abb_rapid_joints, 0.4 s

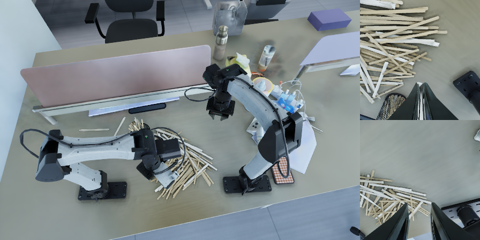R joints 27 90 87 -87 0 45, 238 -190 192, 0 0 -100, -31 -95 0, 30. L joints -80 83 67 -74 -1 53, 43 73 131, 1 0 -100, -73 68 0, 8. Camera -200 -24 896, 52 -1 -85, -4 -100 -1
T_ROB_R: MoveAbsJ [26.7,89.7,87.1,-87.4,-0.1,44.7], vmax, fine, tool0;
T_ROB_R: g_MoveTo 29.9;
T_ROB_L: MoveAbsJ [-80.0,83.3,67.0,-73.9,-0.5,53.0], vmax, fine, tool0;
T_ROB_L: g_MoveTo 7.5;

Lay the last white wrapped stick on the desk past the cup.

T_ROB_R: g_MoveTo 29.8;
T_ROB_L: MoveAbsJ [-70.2,67.6,58.6,-80.0,-0.3,52.4], vmax, fine, tool0;
T_ROB_L: g_MoveTo 4.0;
